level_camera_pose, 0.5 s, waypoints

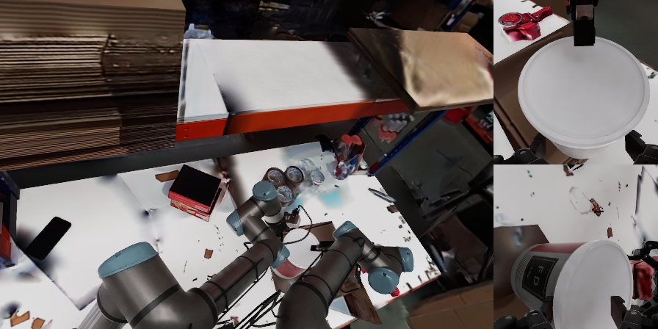R 529 972 346, -59 77 26, -70 -64 31, 67. L 420 1008 395, 53 82 -23, -40 0 -92, 88. Camera 1204, 21 79 58, 97 -25 0
R632743337441577526430436531067 L605752349553582477460500408088

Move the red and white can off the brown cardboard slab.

R632746336441577525430436531075 L605755349553582477460500408088
